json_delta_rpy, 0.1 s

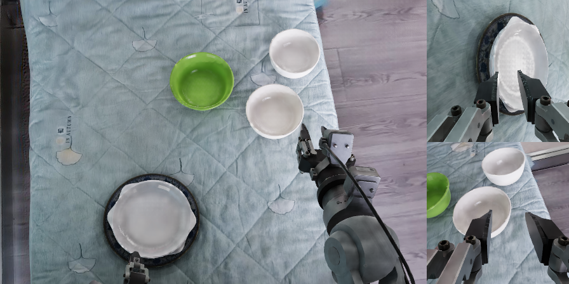R 558 -193 133, 82 0 -57, -12 -98 -17, 37. L 372 146 82, 69 -1 -72, 67 -34 66, 18. Camera 153 34 1208, 35 -4 -94, -12 -99 0

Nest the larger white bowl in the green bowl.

{"right": {"position": {"x": 11.6, "y": 1.1, "z": -10.9}, "rotation": {"roll": 1.0, "pitch": 1.7, "yaw": -1.7}, "grip": 0.34}, "left": {"position": {"x": -0.2, "y": 0.9, "z": 0.4}, "grip": 0.19}}
